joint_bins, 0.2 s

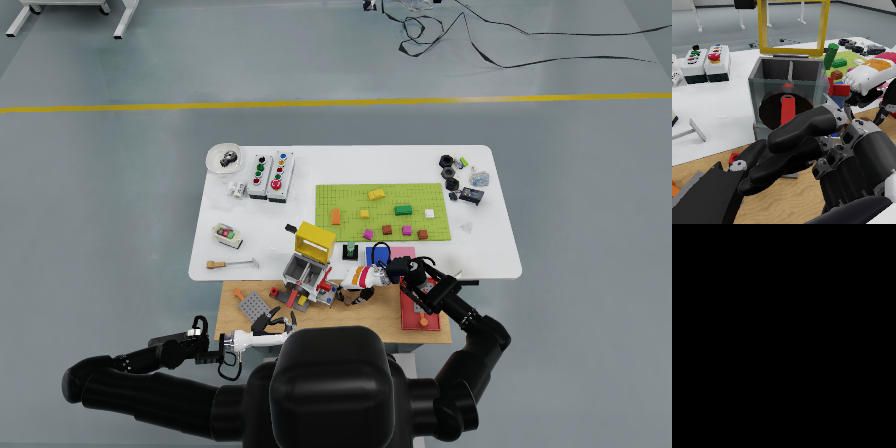R joints 40 -28 36 85 -121 29 33, 297 -63 88, -68 36 -64, 42 91 7, 26, tips -71 112 181, -80 167 200, -69 120 145, -87 120 134, -108 124 126. L joints -47 72 10 -121 -120 15 38, 247 124 180, 85 -33 -42, -36 -93 1, 33, tips -1 139 171, 4 196 183, 17 143 132, 32 153 122, 53 161 116. Camera 17 -17 1193, 45 -1 -89, -1 -100 0

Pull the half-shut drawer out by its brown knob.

119 111 130 137 128 121 135 18 128 128 128 128 128 128 128 128 128 128 128 128 128 128 128 128 128 128 128 128 128 128 99 128 128 128 128 128 128 128 128 128 128 128 128 128 128 128
